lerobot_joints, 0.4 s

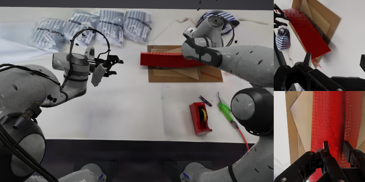R joints -13 35 14 -95 -9 144 -88, 753 -303 140, 26 3 -96, -96 -3 -27, 32. L joints 22 14 -25 -125 -72 134 26, 596 134 203, 26 -76 -59, -31 52 -80, 89. Camera 154 35 902, 38 0 -92, -1 -100 0
{"right_j1.pos": -12.8, "right_j2.pos": 35.3, "right_j3.pos": 13.9, "right_j4.pos": -94.5, "right_j5.pos": -9.4, "right_j6.pos": 144.2, "right_j7.pos": -88.5, "right_grip.pos": 36, "left_j1.pos": 22.2, "left_j2.pos": 13.6, "left_j3.pos": -25.3, "left_j4.pos": -125.4, "left_j5.pos": -71.7, "left_j6.pos": 133.6, "left_j7.pos": 26.2, "left_grip.pos": 100}

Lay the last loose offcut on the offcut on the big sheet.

{"right_j1.pos": -11.7, "right_j2.pos": 37.9, "right_j3.pos": 12.8, "right_j4.pos": -93.5, "right_j5.pos": -11.6, "right_j6.pos": 146.1, "right_j7.pos": -87.7, "right_grip.pos": 0, "left_j1.pos": 22.2, "left_j2.pos": 13.6, "left_j3.pos": -25.3, "left_j4.pos": -125.4, "left_j5.pos": -71.6, "left_j6.pos": 133.6, "left_j7.pos": 25.8, "left_grip.pos": 100}
